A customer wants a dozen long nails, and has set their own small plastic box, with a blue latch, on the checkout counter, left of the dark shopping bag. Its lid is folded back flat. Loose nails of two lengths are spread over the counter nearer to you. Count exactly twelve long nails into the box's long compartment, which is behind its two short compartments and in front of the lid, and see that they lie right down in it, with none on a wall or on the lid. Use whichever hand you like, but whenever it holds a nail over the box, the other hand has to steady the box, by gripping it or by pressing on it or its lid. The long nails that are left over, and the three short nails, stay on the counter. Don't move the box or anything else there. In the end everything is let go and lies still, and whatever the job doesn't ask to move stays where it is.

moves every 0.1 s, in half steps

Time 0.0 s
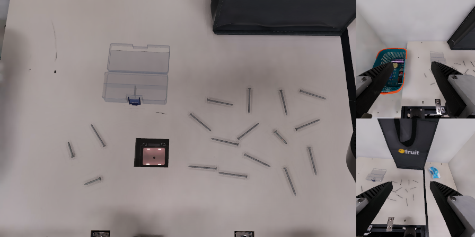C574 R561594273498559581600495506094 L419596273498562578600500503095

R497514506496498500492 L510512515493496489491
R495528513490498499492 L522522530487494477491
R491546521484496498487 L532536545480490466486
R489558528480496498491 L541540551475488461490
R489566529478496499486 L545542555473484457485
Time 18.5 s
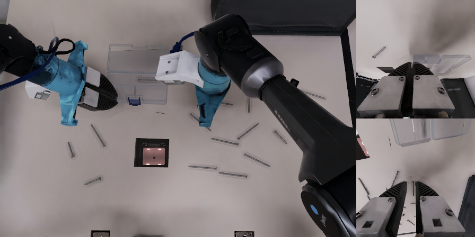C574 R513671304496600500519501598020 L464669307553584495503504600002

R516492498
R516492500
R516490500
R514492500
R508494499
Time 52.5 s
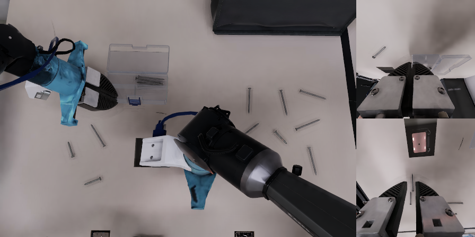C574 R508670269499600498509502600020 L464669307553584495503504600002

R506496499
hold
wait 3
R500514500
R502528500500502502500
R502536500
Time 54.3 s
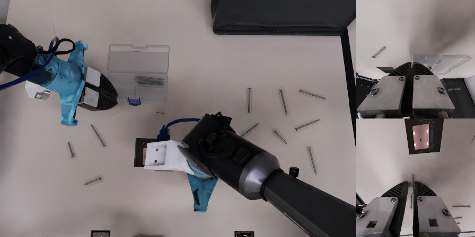C574 R510675268499600498510502600009 L464669307553584495503504600002

R497506504500500502487
R498508502
R498508502
R498506502
R498506502
R498492502
R500478502
R497458510503500506498
R494440521503500512498
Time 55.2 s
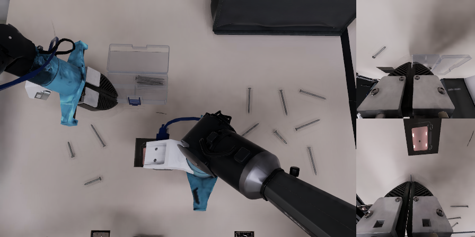C574 R509674269498600499509501600002 L464669307553584495503504600002

R485436546506500517498
R480440565506498519498
R475448578507498521498
R475456580507498521498
R475462578504498520498
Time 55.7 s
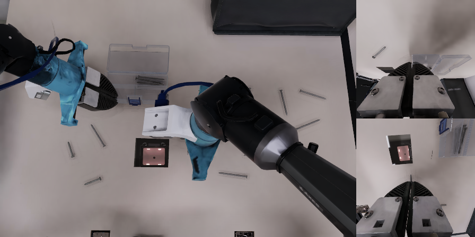C574 R505666283485599504509498600002 L464669307553584495503504600002

R475464578504498520498
R473464580506498519498
R473462578507498521498
R473462578507498521499
R471460580507498521498
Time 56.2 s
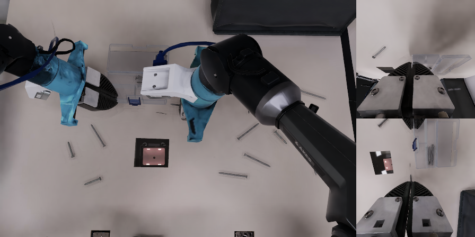C574 R500663300472596508509495599002 L464669307553584495503504600002

R463460577507496521498
R458462570505496522499
R467470542502496516499
R462476523502498514499
R457478511503498512499
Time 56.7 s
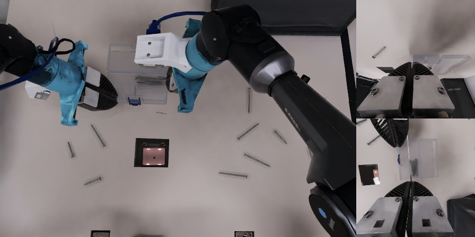C574 R493661312463592510509493599002 L464669307553584495503504600002

R453478508503498512499
R461476509503498512499
R460474505503498512499
R464476502505498509498
R466476500505498509499
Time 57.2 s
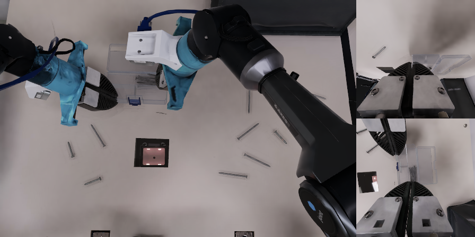C574 R488662313459590511509492599002 L464669307553584495503504600002

R466476500505498509499
R474476499503498508499
R474476499503498508499
R474474499503498508499
R472474499505498507499
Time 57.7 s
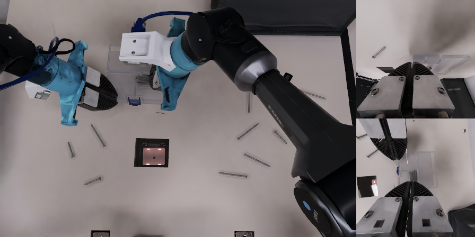C574 R485662313457589512509492599002 L464669307553584495503504600002

R476474499505498507499
R482474500503498506499
R486476500503498506499
R488476497
R490476497
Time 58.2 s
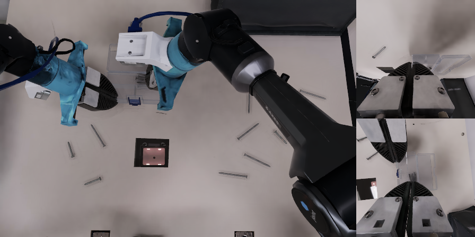C574 R483662314455589512509491599002 L464669307553584495503504600002

R490476497
R492478497
R494480497
R496484498
R498490498
